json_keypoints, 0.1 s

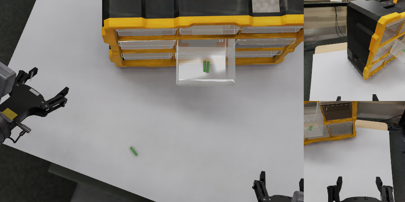R 251 -214 172, 79 13 -60, 16 -99 -1, 70. L 276 287 196, 77 -22 -60, -24 -97 5, 69. Camera 166 27 1127, 16 6 -99, 34 -94 0
{"right": {"points": [156.7, -230.0, 244.1, 244.2, -169.6, 172.5, 258.6, -258.8, 171.8]}, "left": {"points": [183.9, 313.6, 268.4, 265.2, 244.1, 198.1, 286.6, 330.4, 193.8]}}

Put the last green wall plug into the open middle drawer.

{"left": {"points": [164.4, 344.9, 253.6, 244.4, 273.0, 183.8, 269.9, 359.7, 182.2]}}
